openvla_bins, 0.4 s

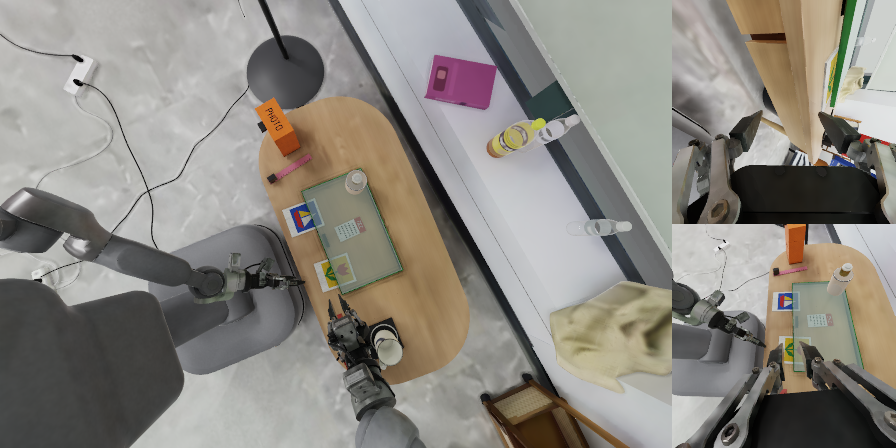R -1 195 598, -28 -47 83, 88 -47 3, 25. L -135 203 850, 83 10 54, 55 -1 -84, 79. Camera 841, 0 -6 -100

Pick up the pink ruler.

128 128 128 128 128 128 76 124 129 128 128 128 128 226
